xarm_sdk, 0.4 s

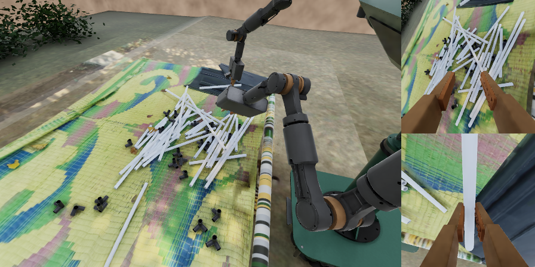R 510 -465 119, 9 4 -100, 42 -91 0, 10. L 453 25 249, 47 -52 -72, -88 -28 -37, 30. Camera 366 661 668, 22 -73 -64, -96 -29 0
right.set_servo_cartesian([509.6, -465.3, 119.0, -179.8, -5.5, 24.5])
right.set_gripper_position(122)
left.set_servo_cartesian([452.6, 25.5, 249.2, -152.4, -36.2, -89.7])
left.set_gripper_position(354)

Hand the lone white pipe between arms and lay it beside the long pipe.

right.set_servo_cartesian([538.8, -314.1, 136.8, -176.4, -10.5, 54.9])
right.set_gripper_position(55)
left.set_servo_cartesian([452.6, 25.5, 249.1, -152.3, -36.1, -89.8])
left.set_gripper_position(358)
